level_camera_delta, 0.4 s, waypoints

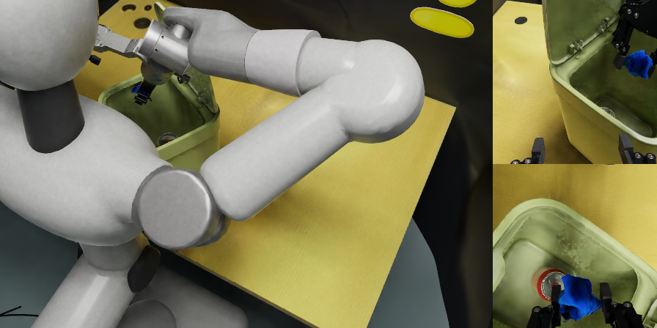R -214 727 710, -36 82 45, 35 -32 88, 36. L -320 706 816, 85 50 -18, -21 0 -98, 69. Camera 1049, 0 82 58, 100 0 0

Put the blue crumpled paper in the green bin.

R491533522502528509494 L500500500500500500502
